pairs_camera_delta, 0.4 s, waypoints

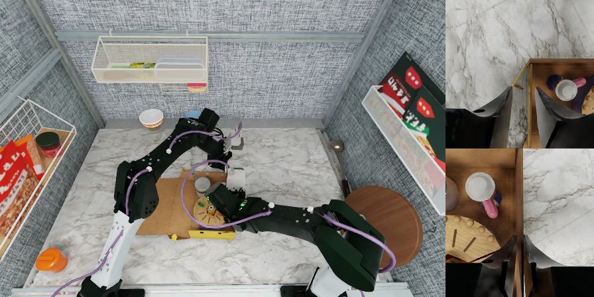R 43 192 805, 6 -19 98, 100 -1 -7, 8. L 11 64 853, 68 49 54, -2 76 -65, 27. Camera 806, 1 -65 -76

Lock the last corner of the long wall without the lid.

R: position x=-1 y=+0 z=+0 rotation rx=-0.1 ry=-0.4 rz=+0.3 grip=-8 | L: grip=+23
